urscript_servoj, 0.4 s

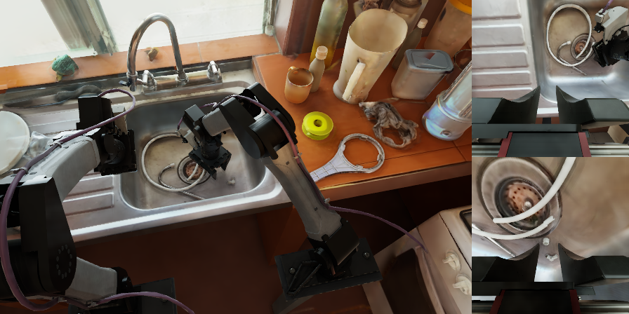R joints 29 147 93 -28 -1 -9, 376 -28 14, 9 8 -99, 62 -79 0, 42. L joints -4 86 49 -24 0 -1, 321 208 215, 48 -3 -88, -5 -100 1, 35. Camera -116 13 907, 51 -11 -85, -20 -98 0
servoj([0.4984, 2.5720, 1.6149, -0.4941, -0.0200, -0.1652]) # right
rq_move(131) # right
servoj([-0.0693, 1.5078, 0.8555, -0.4131, -0.0009, -0.0224]) # left
rq_move(153) # left

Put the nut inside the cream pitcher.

servoj([0.5038, 2.5805, 1.6260, -0.4670, -0.0287, -0.1864]) # right
rq_move(133) # right
rq_move(154) # left
